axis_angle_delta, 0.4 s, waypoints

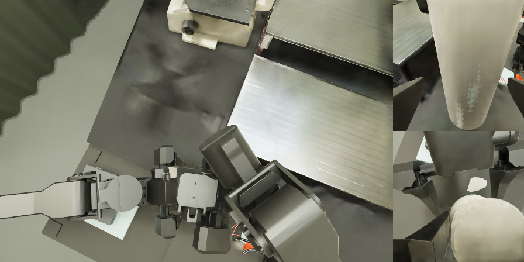R 123 -3 264, -12 43 -89, 98 21 -3, 42. L 122 6 189, 34 -83 -43, -93 -38 -1, 86. Camera 140 9 752, 19 7 -98, 33 -94 0

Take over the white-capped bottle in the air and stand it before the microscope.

right position: 0.0 0.0 0.0; rotation: -0.82 0.19 -0.54 0.1; gripper: 0.0
left position: 0.0 0.0 -0.1; rotation: -0.92 -0.40 0.05 0.2; gripper: 4.0
